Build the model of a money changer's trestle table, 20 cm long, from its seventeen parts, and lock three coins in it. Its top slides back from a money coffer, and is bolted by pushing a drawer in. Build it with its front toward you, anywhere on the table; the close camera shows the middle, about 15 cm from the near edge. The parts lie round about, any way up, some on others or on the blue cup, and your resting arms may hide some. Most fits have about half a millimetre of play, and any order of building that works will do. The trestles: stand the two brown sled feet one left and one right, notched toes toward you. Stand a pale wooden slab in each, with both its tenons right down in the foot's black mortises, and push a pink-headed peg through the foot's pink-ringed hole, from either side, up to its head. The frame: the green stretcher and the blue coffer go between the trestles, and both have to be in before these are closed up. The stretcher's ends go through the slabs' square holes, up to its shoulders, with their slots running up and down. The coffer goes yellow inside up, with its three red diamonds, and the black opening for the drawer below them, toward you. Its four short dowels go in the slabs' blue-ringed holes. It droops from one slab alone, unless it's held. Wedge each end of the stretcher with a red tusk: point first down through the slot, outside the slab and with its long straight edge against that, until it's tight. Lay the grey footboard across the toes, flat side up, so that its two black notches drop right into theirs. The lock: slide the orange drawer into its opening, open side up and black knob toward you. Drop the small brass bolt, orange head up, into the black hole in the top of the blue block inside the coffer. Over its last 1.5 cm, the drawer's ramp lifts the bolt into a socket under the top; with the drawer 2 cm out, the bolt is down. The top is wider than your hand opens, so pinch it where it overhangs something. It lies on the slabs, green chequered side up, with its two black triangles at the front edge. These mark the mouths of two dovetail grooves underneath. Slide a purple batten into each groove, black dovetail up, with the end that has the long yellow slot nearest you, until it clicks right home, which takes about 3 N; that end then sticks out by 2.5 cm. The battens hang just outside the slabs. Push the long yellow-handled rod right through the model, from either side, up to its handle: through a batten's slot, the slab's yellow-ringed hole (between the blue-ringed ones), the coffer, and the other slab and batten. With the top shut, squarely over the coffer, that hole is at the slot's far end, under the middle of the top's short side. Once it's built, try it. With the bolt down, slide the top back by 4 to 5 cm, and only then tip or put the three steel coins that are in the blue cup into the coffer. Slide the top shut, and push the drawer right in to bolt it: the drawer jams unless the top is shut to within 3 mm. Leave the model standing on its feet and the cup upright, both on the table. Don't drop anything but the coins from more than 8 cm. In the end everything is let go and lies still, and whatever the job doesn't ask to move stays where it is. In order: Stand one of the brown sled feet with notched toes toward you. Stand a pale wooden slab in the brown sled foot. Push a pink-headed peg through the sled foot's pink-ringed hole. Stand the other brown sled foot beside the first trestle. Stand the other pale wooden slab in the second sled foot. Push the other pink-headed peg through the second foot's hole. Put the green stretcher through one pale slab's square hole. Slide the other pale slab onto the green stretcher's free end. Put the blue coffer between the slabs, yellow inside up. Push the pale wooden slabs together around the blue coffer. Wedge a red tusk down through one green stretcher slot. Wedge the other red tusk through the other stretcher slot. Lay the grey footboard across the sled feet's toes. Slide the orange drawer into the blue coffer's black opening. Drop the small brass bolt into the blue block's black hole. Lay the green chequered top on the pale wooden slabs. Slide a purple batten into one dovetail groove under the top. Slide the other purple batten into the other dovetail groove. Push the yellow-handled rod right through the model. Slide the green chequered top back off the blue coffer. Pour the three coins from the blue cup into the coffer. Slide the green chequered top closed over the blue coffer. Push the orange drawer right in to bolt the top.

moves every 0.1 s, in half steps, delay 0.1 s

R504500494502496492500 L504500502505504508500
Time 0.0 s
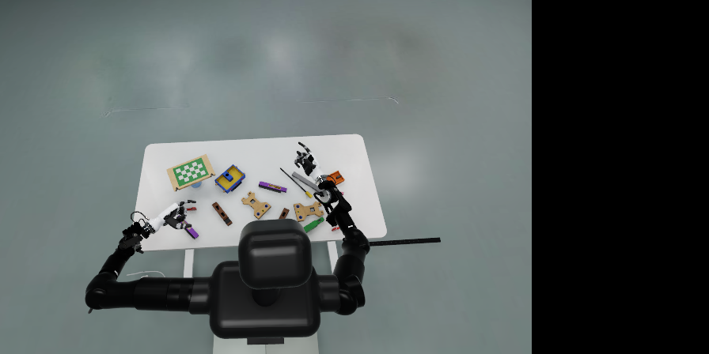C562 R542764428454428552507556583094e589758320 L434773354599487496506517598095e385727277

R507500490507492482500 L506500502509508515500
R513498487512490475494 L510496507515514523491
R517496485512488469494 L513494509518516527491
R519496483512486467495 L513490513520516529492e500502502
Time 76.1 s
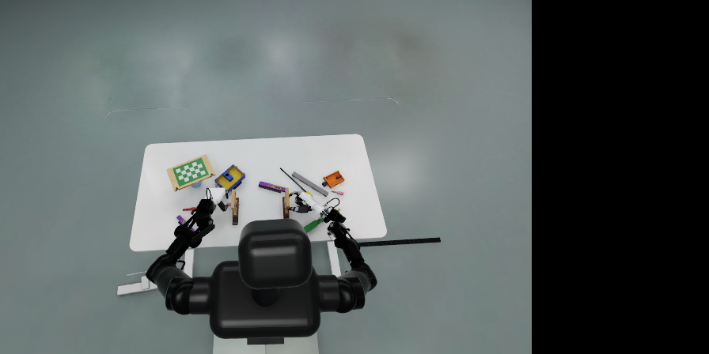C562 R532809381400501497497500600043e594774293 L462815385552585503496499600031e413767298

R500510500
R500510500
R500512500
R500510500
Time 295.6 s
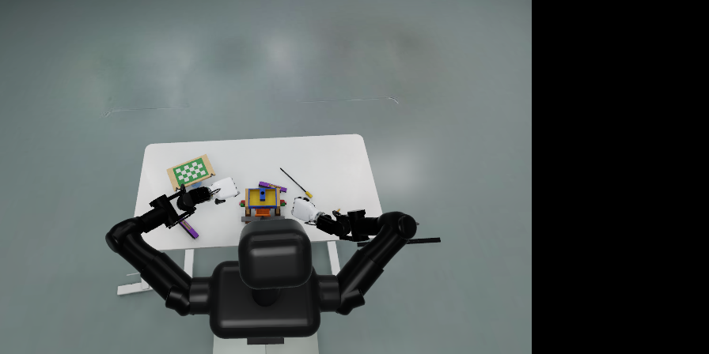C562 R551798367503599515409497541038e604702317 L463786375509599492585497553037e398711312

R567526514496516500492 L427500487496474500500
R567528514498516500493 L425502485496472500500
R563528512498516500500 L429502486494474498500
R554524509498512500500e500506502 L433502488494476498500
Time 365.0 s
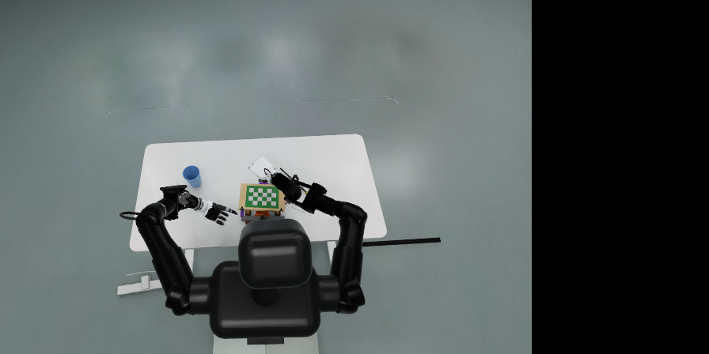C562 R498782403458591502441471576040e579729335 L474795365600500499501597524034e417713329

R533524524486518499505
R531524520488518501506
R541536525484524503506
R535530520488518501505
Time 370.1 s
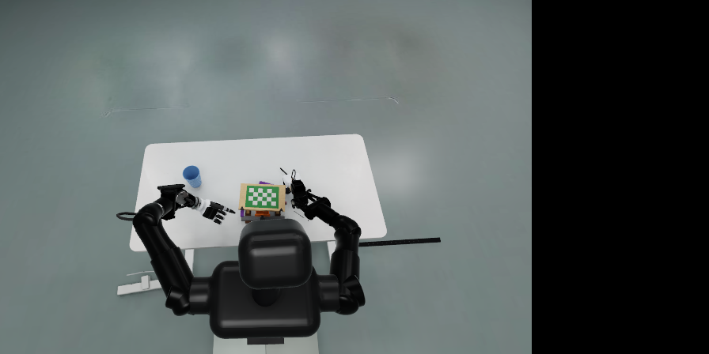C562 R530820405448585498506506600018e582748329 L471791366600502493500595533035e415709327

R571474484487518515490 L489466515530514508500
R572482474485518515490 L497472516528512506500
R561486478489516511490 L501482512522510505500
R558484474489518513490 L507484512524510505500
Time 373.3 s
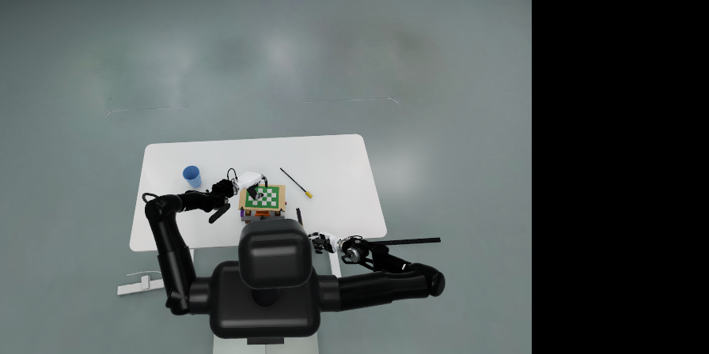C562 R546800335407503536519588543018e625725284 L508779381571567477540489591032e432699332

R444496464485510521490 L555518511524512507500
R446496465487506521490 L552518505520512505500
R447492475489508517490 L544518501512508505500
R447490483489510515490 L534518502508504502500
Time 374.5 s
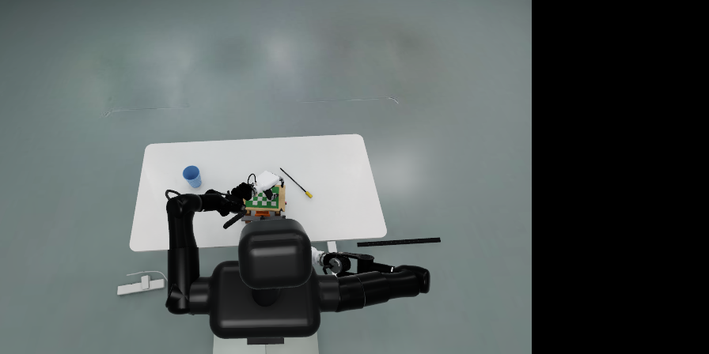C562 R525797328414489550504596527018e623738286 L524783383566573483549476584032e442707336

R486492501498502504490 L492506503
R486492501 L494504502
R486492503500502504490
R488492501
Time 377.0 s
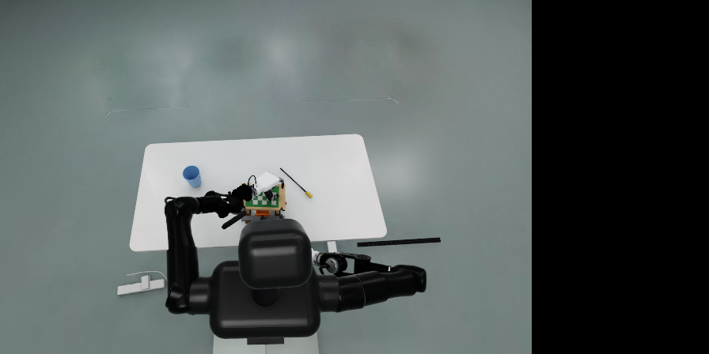C562 R522796328415488552501597525018e622741287 L523787385566573483549475584032e438714336

L496516498
L494518496e490518499
L494518496e490518499
L490518497
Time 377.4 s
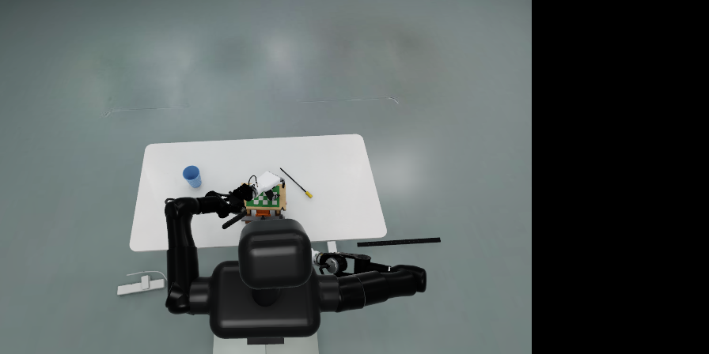C562 R522796328415488552501597525018e622741287 L524787385567573484549474583032e438716336

L490518497
L490518497
L490518497
L490516497
L490516497
L490518497
L492518496
L492518496
L492518496
L492518496
L492518496
R504500506498500502490 L492518496
R505500512496498502490 L492518496
R507502510 L492518496
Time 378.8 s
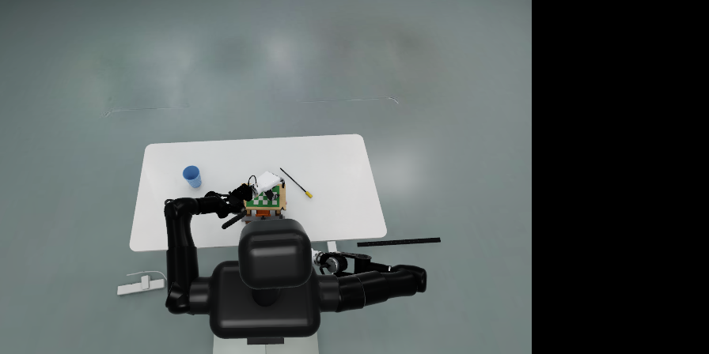C562 R522795329415488552500597523018e622740287 L524787385567572484548474583032e437716336

R507500510500498500490 L492518496
R507500512498498502490 L492518496
R507500512 L492518496
R507500510498498502490 L492518496
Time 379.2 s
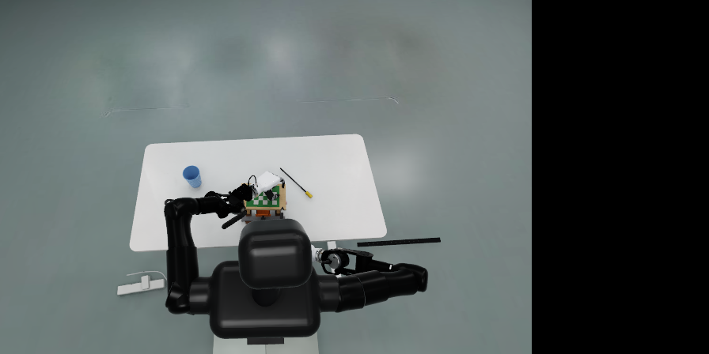C562 R523795331415487551499597523018e622739287 L524787385567572484548474583032e437716336

R507500512 L492518496
R507502512498498500490 L492518496
R504502506 L492518496
R504502502 L492518496
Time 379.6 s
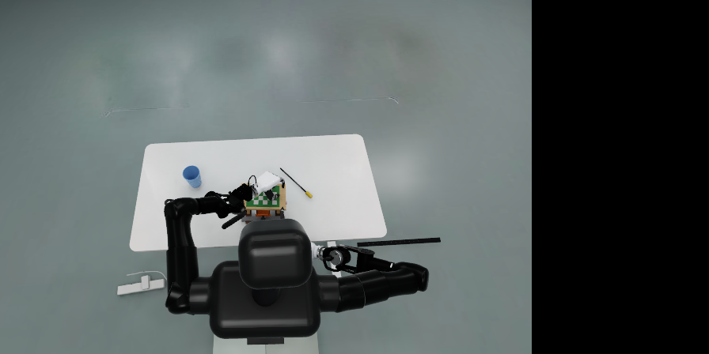C562 R524795332414487550497598521018e622738288 L524787385567572484548474583032e437716336

L492518496
L492518496
L492518496
L492518496
L492518496
L492518496
L492518496
L492518496
L492518496
L492518496
L492518496
R500500502 L492518496
R500498504 L492518496
R500498506 L492518496
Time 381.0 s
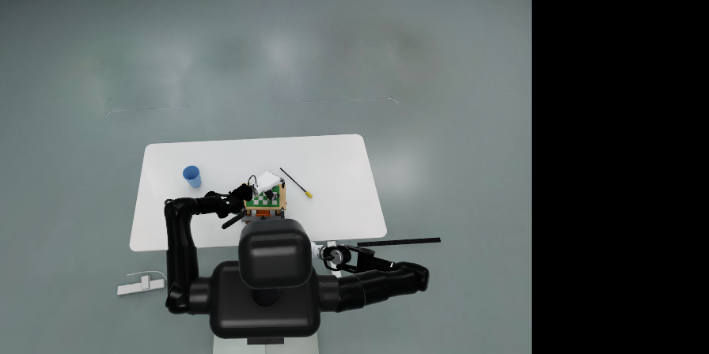C562 R525795333414487550497598521018e622738288 L524787385567572484548474583031e437716336

R500500506 L492518496
R498500504 L492518496
R496500504 L492518496
R498500506 L492518496
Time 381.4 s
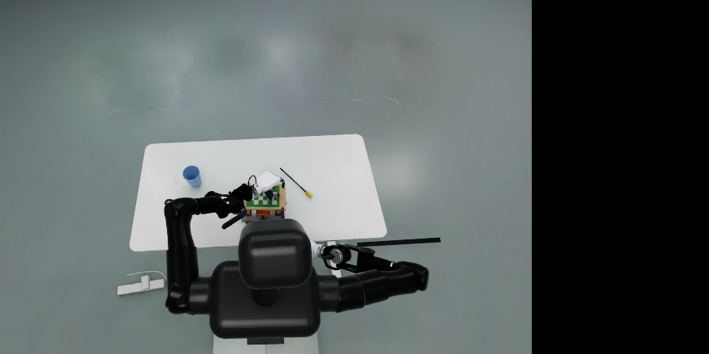C562 R525795334414487550498598521018e622738288 L524787385567572484548474583031e437716336

R498498506 L492518496
R498498506 L492518496
R500498504 L492516496
R500498504 L492516496
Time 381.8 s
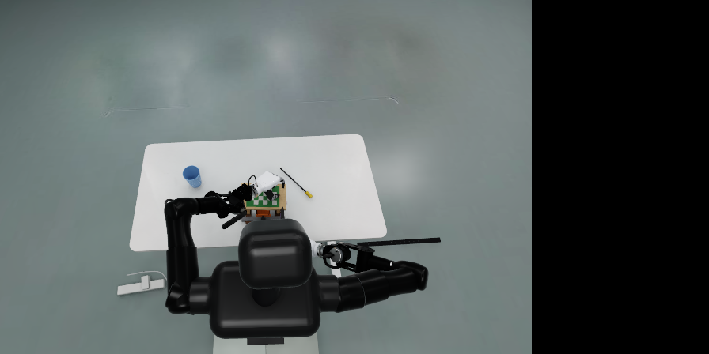C562 R524795335414487550498598521018e622738289 L524787385567572484548474583031e437716336

R500498504 L492518496
R502500506 L492518498
R500500506 L492516498
R500500506 L492516496
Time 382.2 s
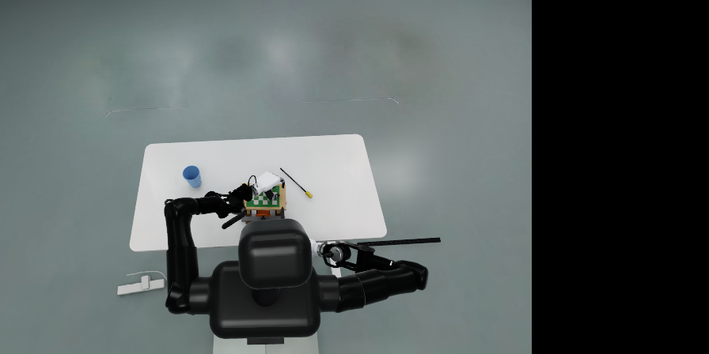C562 R525795335414487550497598521018e622738289 L524787385567572484548474583031e437716336

R498502506 L490518495
R498500506 L490518495
R498498504 L492516498
R498498504 L492516498
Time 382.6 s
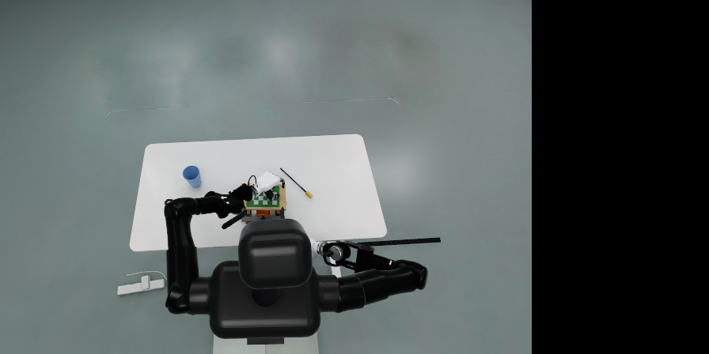C562 R525795336414487550498598521018e622739290 L524787385567572484548474583031e437716336

R500498506502500500490 L492518498
R500498506 L492518498
R498498506 L492518496
R498498504 L490518495
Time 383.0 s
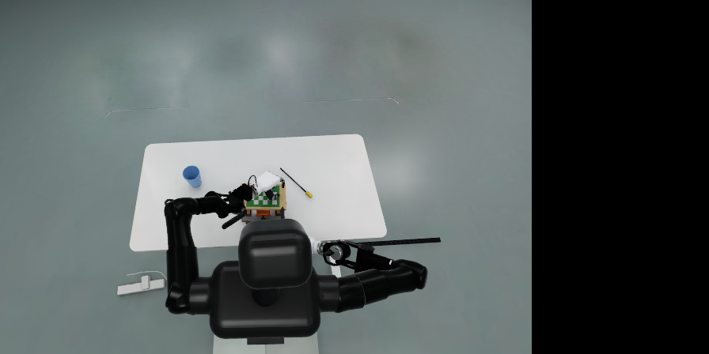C562 R525795337414487549498598521018e622739290 L524787385567572484548474583031e437716336

R498498504 L490518495
L492518496
L492518496
L492518496
L492518496
L492518496
L492518496
L492518496
L492518496
L492518496
L492518496
L492518496
L492518496
L492518496
R500500506 L492518494
R501500510 L492518494
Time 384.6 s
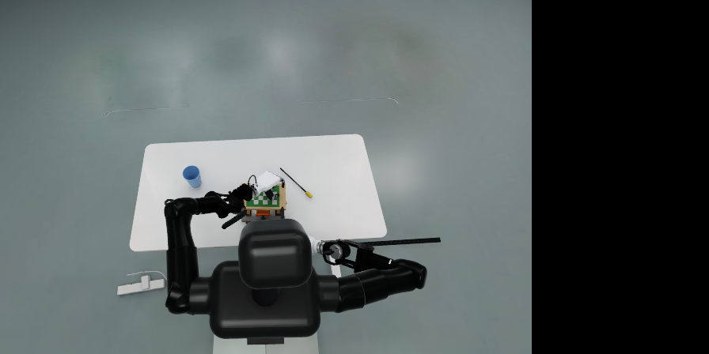C562 R524795338414487550498598521018e621739290 L524787385567572484548474584031e437716336

R501500514 L492518496
R501500514 L492518496
R500500508 L492518494
L492518494
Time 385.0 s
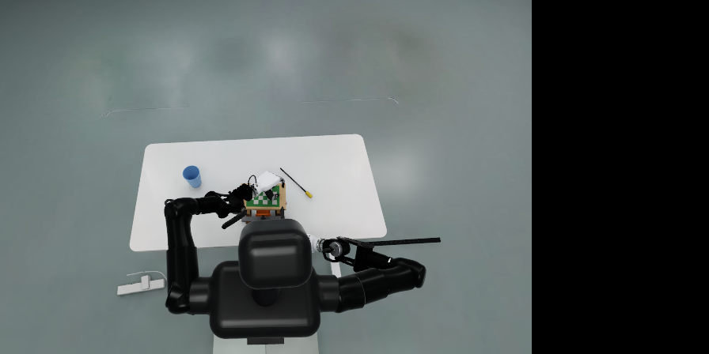C562 R525795340414487550498598521018e621739291 L524787385567572484548474584031e437716336

L492518494
L492518494
L492518494
L492518494
L492518494
L492518494
L492518494
L492518494
L492518494
L492518494
L492518494
R501500512 L492518494
R503500522 L492518494
R501498524 L492518494
R501498520 L492518494
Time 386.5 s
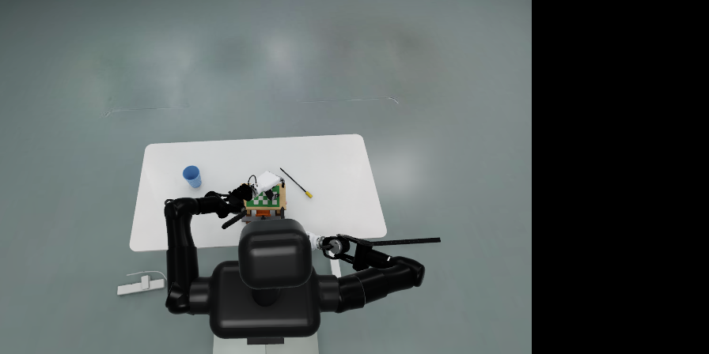C562 R525795343414487550498598521018e621740292 L524787385567572484548474584031e437716336

R501498516 L492518494
R501498516 L492518494
R501498516 L492518494
R501498516 L492518494
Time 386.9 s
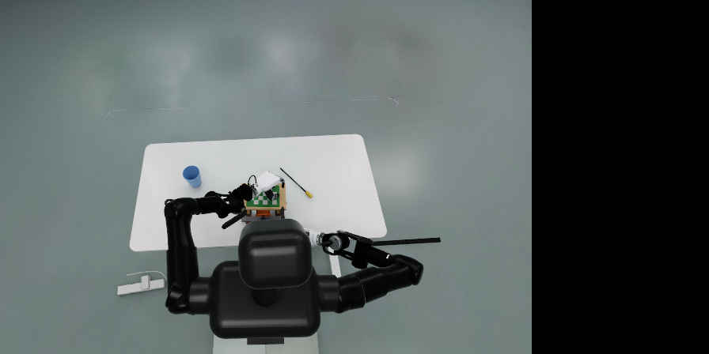C562 R525795346414487549498598521018e620740294 L524787385567573484548474584031e437716336

R501498514 L492518494
R500498508 L492518494
R500498504 L492518494
L492518494
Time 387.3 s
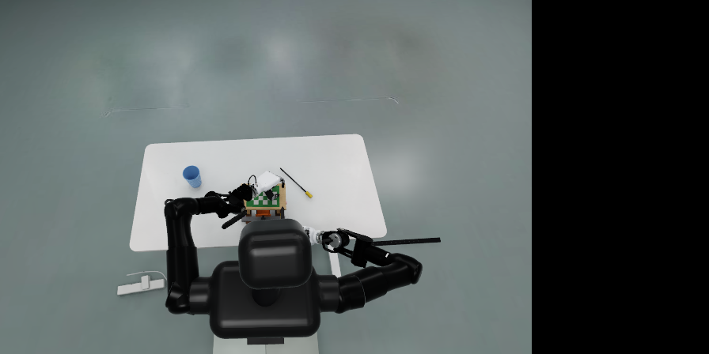C562 R525795348414487549498598521018e619741295 L524787385567573484548474584031e437716336

L492518494
L492518494
L492518494
L492518494
L492518494
L492518494
L492518494
L492518494
L492518494
L492518494
R499500510 L492518494
R501500520500498500490 L492518494
R501500516 L492518494
R499500514 L492518494
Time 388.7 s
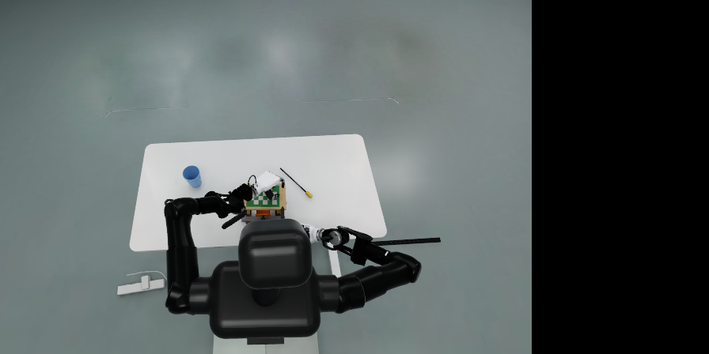C562 R525795351414487549498598521018e619741296 L524787385567573484548474584031e437716336

R499502514 L492518494
R499502514 L492518494
R499500512 L492518494
R499500512 L492518494
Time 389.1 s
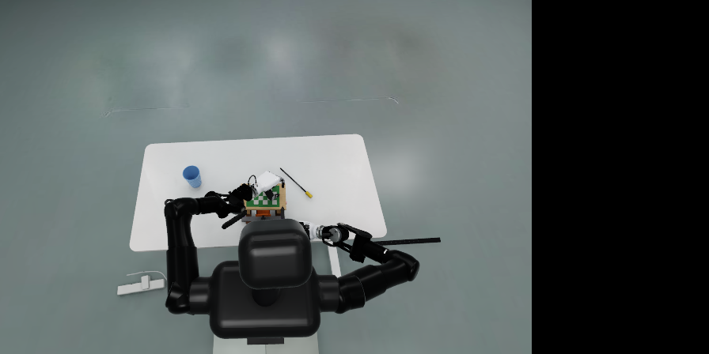C562 R525795354414487549498598521018e618742297 L524787385567573484548474584031e437716336

R501502514 L492518494
R499502510 L492518494
L492518494
L492518494
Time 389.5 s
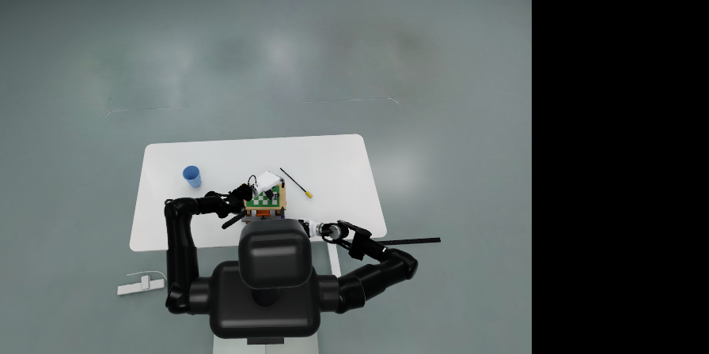C562 R525795356414487549497598522018e618742299 L524787385567573484548474584031e437716336

L492518494
L492518494
L492518494
L492518494
L492518494
L492518494
L492518494
L492518494
L492518494
L492518494
L492518494
R502500506 L492518496
R501502512 L492518496
R501502520 L492518494
R501502524502500498490 L492518494
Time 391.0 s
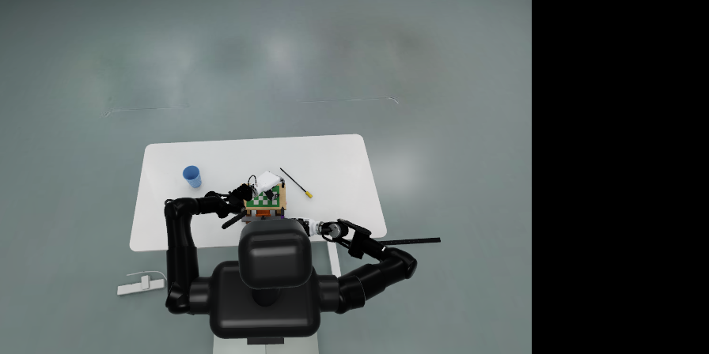C562 R525795358414487549497598521018e617743300 L524787385567572484548474584031e437716336

R501502516 L492518496
R499500512 L492516496
R501500512 L492516496
R501500514 L492518496
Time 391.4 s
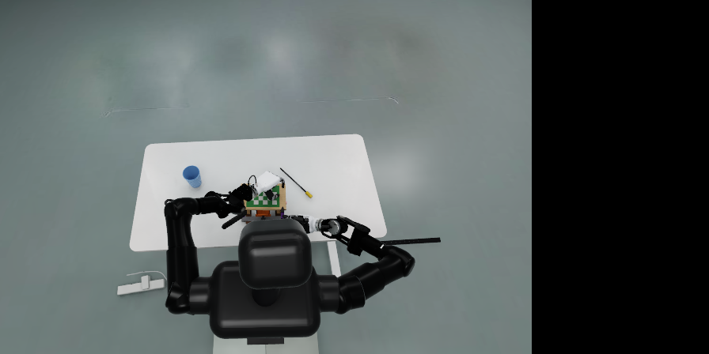C562 R525795361413487548498598522018e616743301 L524787385567572484548474584031e437716336

R501500514 L492518496
R501500514e497490516 L492516496
R501500512e497488516 L492516496
R505500512 L492518496
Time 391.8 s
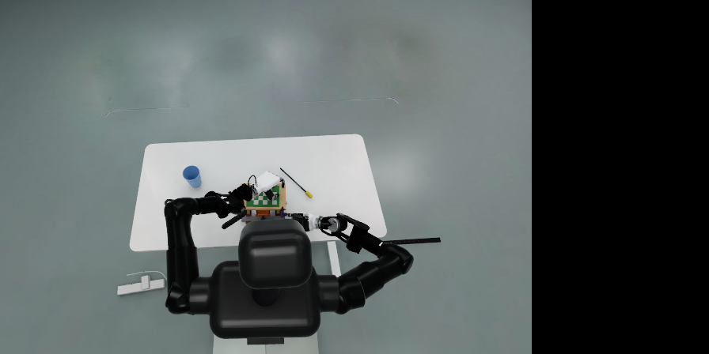C562 R525795363413487548498598522018e615743303 L524787385567573484548474584031e437716336

R505500510 L492518494
R505500510 L492518494
R507500512 L495516492
R507500510 L495516492
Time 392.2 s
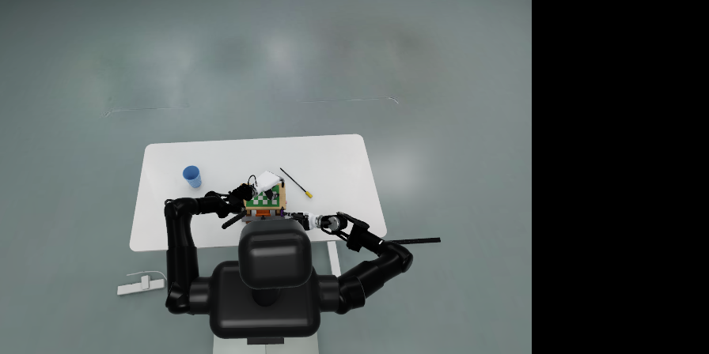C562 R525795364413487547497598522018e615742304 L523787386567573485548474584031e437716336

R505500510 L495518492
R505500510 L495518492
R507500510 L495518492
R507500508 L495518490
R507500508 L495518490
R507500508 L495518490
R505500508 L495518490
R505500508 L495518490
R505500508 L495518490
R505500508 L495518490
R505500508 L495518490
R505500508 L495516490
R506500506 L495516490
R506500506 L495518490
R506500506 L495518490
R506500506 L495518490
R506500506 L495516490
R504500506 L495516490
R504500506 L495518490
R504500506 L497518490
R504500506 L497516490
R504498506 L497516490
R504498506 L497516490
R505500508 L497516490
R507500512 L497516490
R507498512 L497516490
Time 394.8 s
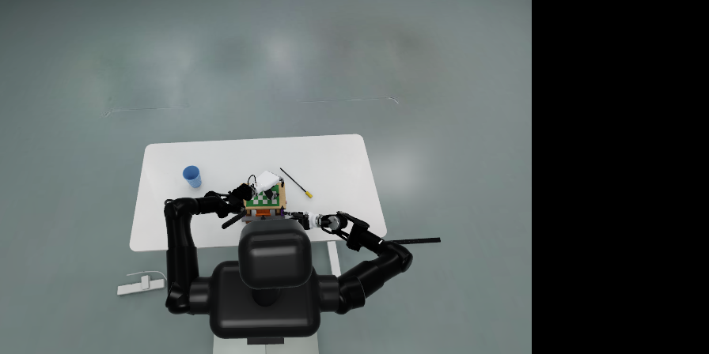C562 R525795364413487548497598522018e615742304 L523787386567573485547474584031e437716336

R505498510 L497518490
R505498508 L497518488
R504498506 L497516488
R504498506 L497516488
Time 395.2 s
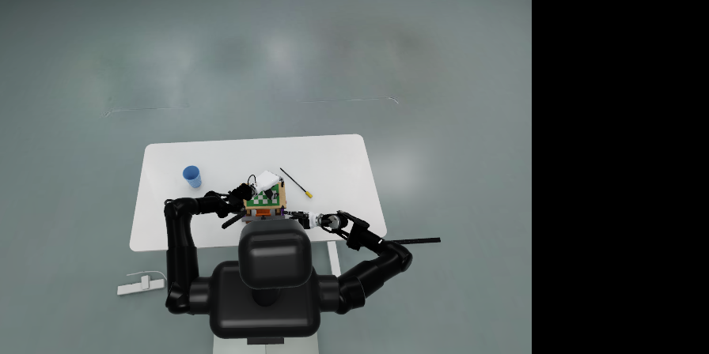C562 R526795365413487548498598522018e615742305 L523787386567573485547474584031e437716336

R504498506 L497516488
R504498506 L497516488
R504498506 L497516488
R504498506 L497516488
R504498506 L497516488
R504498506 L497516488
R504498504 L497516488
R504498504 L497516488
R502498502 L497516488
R500498500 L497516488
R500498500500500500528 L497516488
R500498500500500502528 L497516488
R500498500500500502518 L497516488
